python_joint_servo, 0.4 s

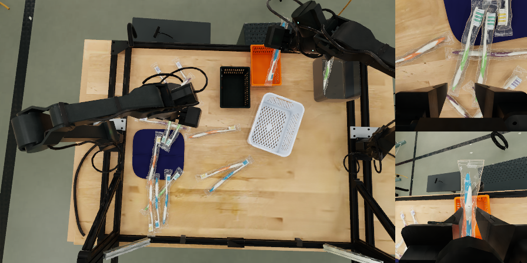R joints -40 110 92 -41 9 52, 328 -106 160, 45 28 -85, 0 -95 -31, 18. L joints 21 77 49 -51 2 -57, 80 226 101, 2 -19 -98, 21 96 -18, 39. Camera -48 154 873, 10 0 -100, 3 -100 0
right.servo_j([-0.691, 1.927, 1.603, -0.717, 0.157, 0.909])
right.gripper.move(0.018)
left.servo_j([0.374, 1.344, 0.852, -0.895, 0.041, -1.002])
left.gripper.move(0.039)

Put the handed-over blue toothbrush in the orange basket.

right.servo_j([-0.713, 2.200, 1.833, -0.899, 0.325, 0.808])
right.gripper.move(0.000)
left.servo_j([0.404, 1.491, 0.808, -0.900, -0.005, -0.911])
left.gripper.move(0.038)
